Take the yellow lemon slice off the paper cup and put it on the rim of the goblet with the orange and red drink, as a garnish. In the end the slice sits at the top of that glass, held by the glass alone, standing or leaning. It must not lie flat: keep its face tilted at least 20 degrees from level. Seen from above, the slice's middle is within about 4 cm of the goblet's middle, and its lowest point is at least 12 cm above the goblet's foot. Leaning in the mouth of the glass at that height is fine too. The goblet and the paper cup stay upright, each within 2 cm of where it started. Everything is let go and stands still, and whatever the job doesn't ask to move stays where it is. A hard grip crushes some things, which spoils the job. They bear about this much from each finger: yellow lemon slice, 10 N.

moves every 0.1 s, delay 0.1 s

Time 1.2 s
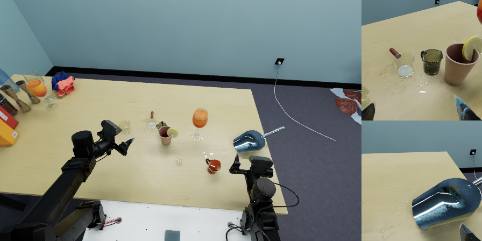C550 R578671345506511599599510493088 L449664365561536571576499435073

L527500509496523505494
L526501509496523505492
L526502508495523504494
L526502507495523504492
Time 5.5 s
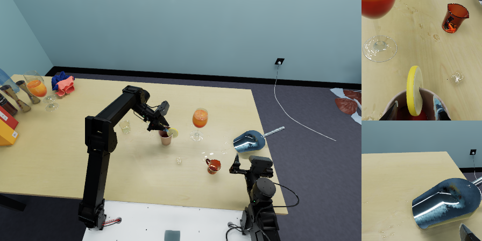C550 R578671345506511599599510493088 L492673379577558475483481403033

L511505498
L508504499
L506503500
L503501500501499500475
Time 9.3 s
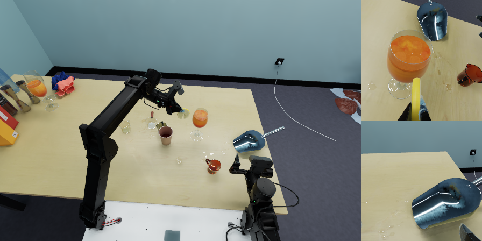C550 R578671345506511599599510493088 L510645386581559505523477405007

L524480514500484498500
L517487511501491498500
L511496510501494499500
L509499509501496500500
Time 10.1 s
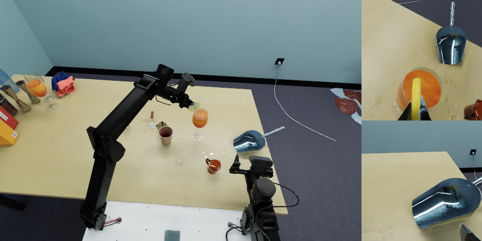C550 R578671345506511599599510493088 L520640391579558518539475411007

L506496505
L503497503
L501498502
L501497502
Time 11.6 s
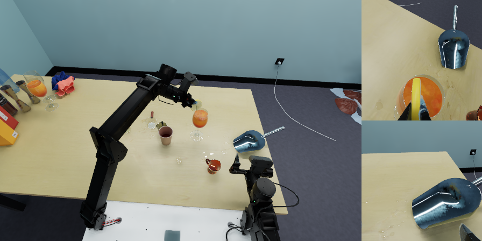C550 R578671345506511599599510493088 L522641392579558520540476412007

L499505492
L500504494
L500508496
L500509497
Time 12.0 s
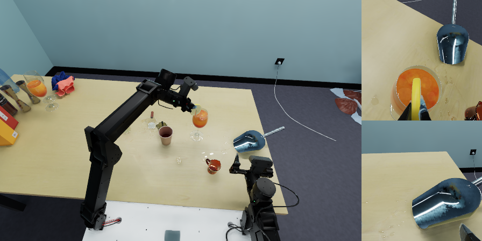C550 R578671345506511599599510493088 L522645388579559519540476411007

L500504499
L500502499
L500502498
L500503498
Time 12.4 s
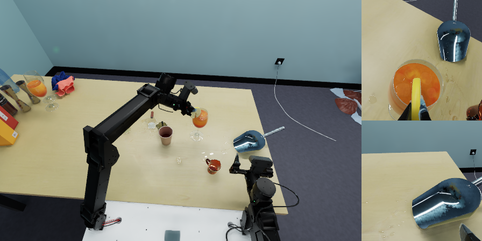C550 R578671345506511599599510493088 L522648388579559520540476411007

L500501499
L500501499
L499502498
L499502498
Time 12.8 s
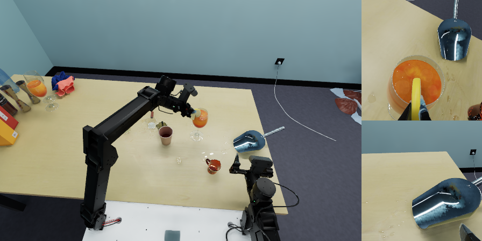C550 R578671345506511599599510493088 L522650387579558520540477411007

hold
hold
hold
hold
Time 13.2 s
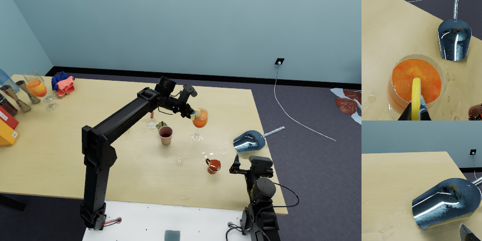C550 R578671345506511599599510493088 L521650387579558521540477411007

L500500499499500500523
L500500499499500500523
L500500499499500500514
hold
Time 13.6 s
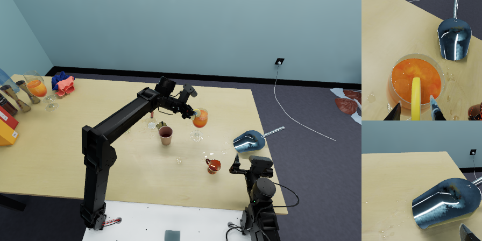C550 R578671345506511599599510493088 L521650387579558520540477411029

hold
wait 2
L493494498
L485489496
L479481495
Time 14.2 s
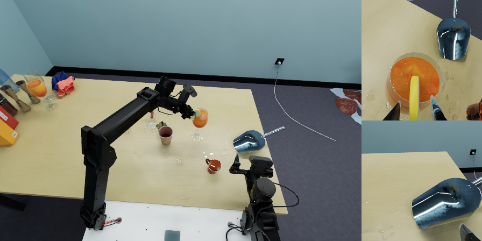C550 R578671345506511599599510493088 L519648386579558520541476412029

L477479494
L481479493
L484478494
L491487496
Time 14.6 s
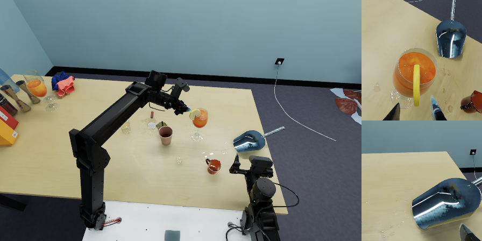C550 R578671345506511599599510493088 L512640384579558521541476412029

L496496498
L500502499
L500501499
hold
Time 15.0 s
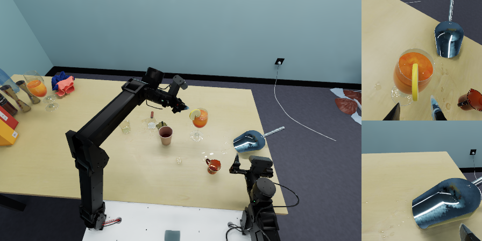C550 R578671345506511599599510493088 L511638384579558520541475412029

hold
hold
hold
hold
hold
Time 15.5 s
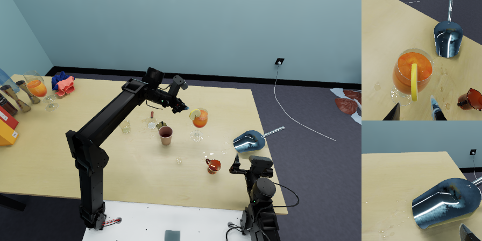C550 R578671345506511599599510493088 L511639384579558520540475412029

hold
hold
hold
hold
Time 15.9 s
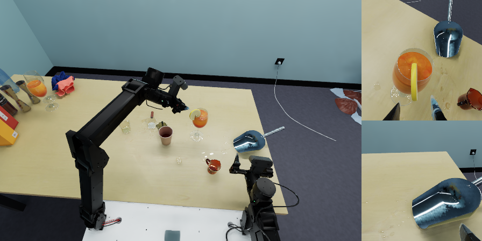C550 R578671345506511599599510493088 L511639384579558520540475412029

hold
hold
hold
hold
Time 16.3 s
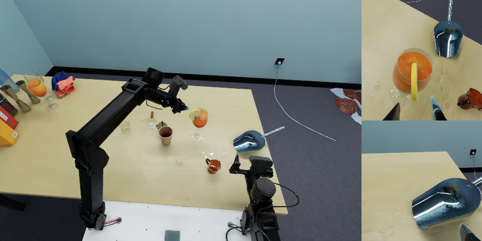C550 R578671345506511599599510493088 L511639384579558520540475412029

done
